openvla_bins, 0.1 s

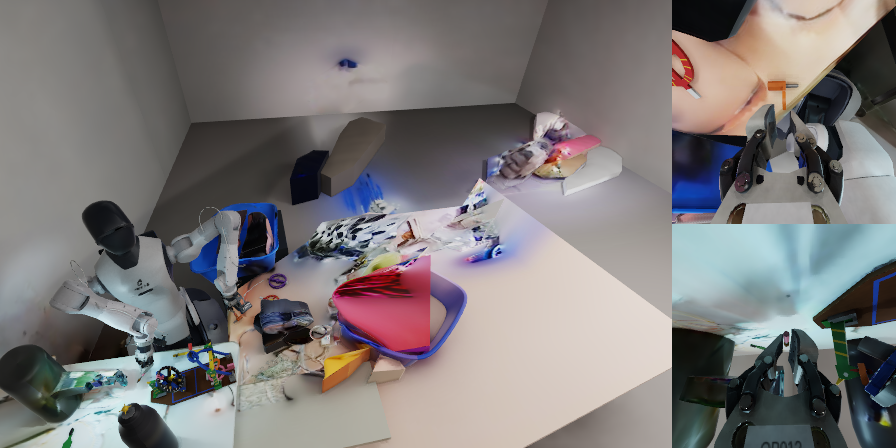R -906 694 1595, -10 97 23, 95 16 -25, 8. L -570 488 1896, 0 79 61, -62 48 -62, 16. Camera 1658, 0 -78 -62

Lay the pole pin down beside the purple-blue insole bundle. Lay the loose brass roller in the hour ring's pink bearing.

135 117 128 131 112 111 0 128 128 128 128 128 128 35
